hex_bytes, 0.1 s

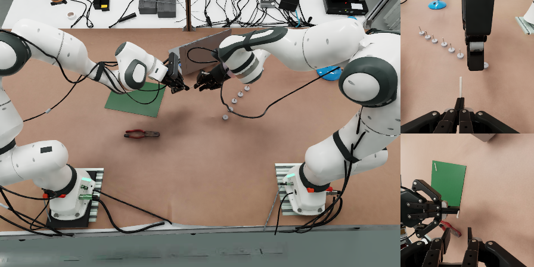R 10 881 623, -69 72 -3, 72 69 3, 32. L -50 920 645, 70 71 0, 0 0 -100, 2. Camera 1076, 2 91 40, 100 -2 0

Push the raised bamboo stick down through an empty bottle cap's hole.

801800805800800800A27800800800800800800FFF
